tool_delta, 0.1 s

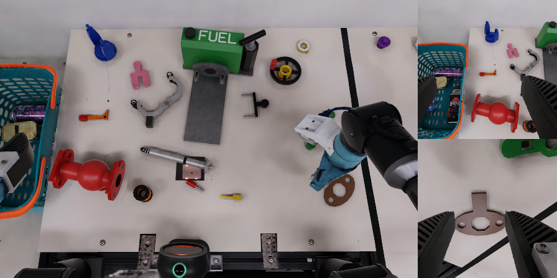R 268 640 120, 14 99 -8, 70 -4 72, 53. L -310 376 104, -1 64 77, 100 0 1, 94. Camera 709, -1 96 28, 100 1 0

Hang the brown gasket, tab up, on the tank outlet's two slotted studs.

R498499503500499499499
